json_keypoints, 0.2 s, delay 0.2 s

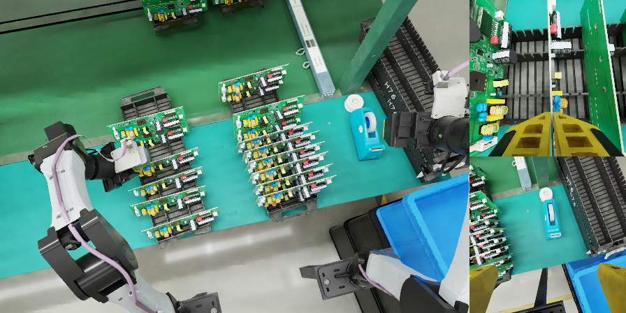R 252 -335 308, 46 -10 -88, -23 -97 0, 94. L 378 252 87, 10 -59 -80, -99 -10 -6, 2. Camera 80 71 939, 30 -7 -95, -23 -97 0
{"right": {"points": [196.0, -322.5, 414.1, 264.6, -279.4, 308.7, 238.6, -390.7, 308.3]}, "left": {"points": [365.4, 321.8, 183.6, 367.1, 250.5, 86.5, 388.8, 252.7, 87.7]}}

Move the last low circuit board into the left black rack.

{"right": {"points": [196.0, -322.4, 414.1, 264.6, -279.2, 308.8, 238.5, -390.6, 308.2]}, "left": {"points": [364.7, 323.6, 183.5, 358.0, 254.0, 84.1, 396.0, 257.8, 86.3]}}
